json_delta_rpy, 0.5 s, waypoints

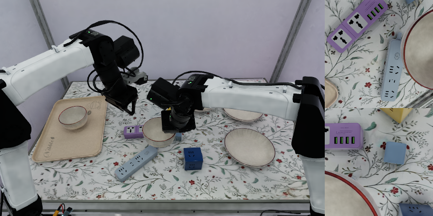R 272 -11 141, 42 10 -90, 11 -99 -6, 5. L 286 143 215, 10 -18 -98, -60 -79 9, 39. Camera -199 12 654, 75 3 -66, 1 -100 -2

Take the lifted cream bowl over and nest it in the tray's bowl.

{"right": {"position": {"x": 8.5, "y": 13.8, "z": 17.6}, "rotation": {"roll": 1.8, "pitch": -2.9, "yaw": -2.1}, "grip": 0.00}, "left": {"position": {"x": -3.4, "y": -13.9, "z": 9.7}, "rotation": {"roll": -0.5, "pitch": -1.5, "yaw": -0.5}, "grip": 0.42}}
